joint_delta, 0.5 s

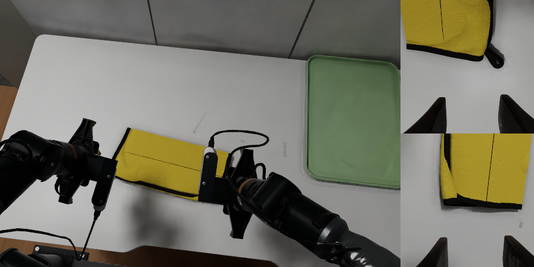R joints 52 88 -54 -7 43 -34, 209 -53 167, 23 23 -95, 97 -1 23, 40. L joints -17 73 -40 2 49 79, 229 243 167, 23 -4 -97, -96 13 -23, 39. Camera 68 -9 867, 34 4 -94, 13 -99 0

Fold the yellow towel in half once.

done
